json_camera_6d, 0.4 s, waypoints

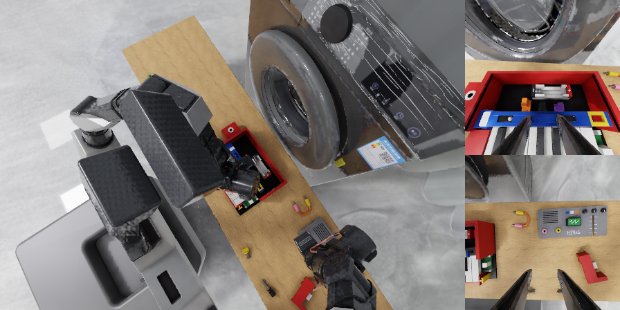R 200 269 628, 1 22 98, 52 83 -19, 30. L 40 46 754, 41 -8 91, 57 80 -19, 28. Camera 1167, 0 -23 -97
{"right": {"position": [0.200, 0.269, 0.628], "rotation": [0.855, -0.507, 0.107, 0.519, 0.834, -0.191], "gripper": 0.030}, "left": {"position": [0.040, 0.046, 0.754], "rotation": [0.712, -0.591, -0.379, 0.567, 0.802, -0.185], "gripper": 0.028}}

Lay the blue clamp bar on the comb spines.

{"right": {"position": [0.199, 0.270, 0.628], "rotation": [0.854, -0.507, 0.113, 0.520, 0.832, -0.194], "gripper": 0.030}, "left": {"position": [0.040, 0.047, 0.760], "rotation": [0.712, -0.591, -0.378, 0.567, 0.802, -0.186], "gripper": 0.014}}
